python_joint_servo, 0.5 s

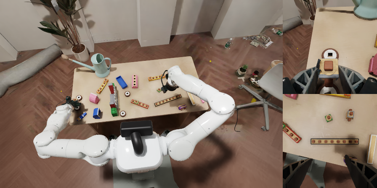R joints 43 -37 -47 -104 151 59 -40, 422 -244 251, 13 4 -99, 30 -95 0, 60. L joints 22 -8 14 -78 -91 7 -3, 478 522 77, 71 1 -70, 1 -100 0, 31. Camera -138 -21 1304, 46 -1 -89, -6 -100 -2
right.servo_j([0.746, -0.639, -0.828, -1.810, 2.630, 1.026, -0.693])
right.gripper.move(0.060)
left.servo_j([0.388, -0.146, 0.249, -1.364, -1.594, 0.126, -0.059])
left.gripper.move(0.031)

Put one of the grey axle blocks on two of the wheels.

right.gripper.move(0.061)
left.servo_j([0.390, -0.204, 0.246, -1.296, -1.608, 0.130, -0.070])
left.gripper.move(0.000)
